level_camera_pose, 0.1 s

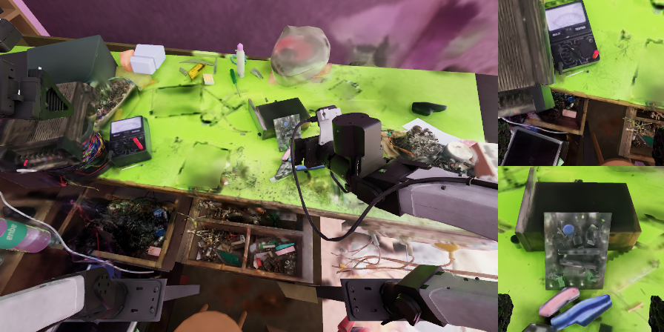R 161 431 330, -23 55 81, 96 0 27, 93. L -337 240 241, 1 88 47, 100 -1 0, 94. Camera 544, 1 87 50, 100 -1 0
R540608333477555581596500527093 L416560310501588547600499500094

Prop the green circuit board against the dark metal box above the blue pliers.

done
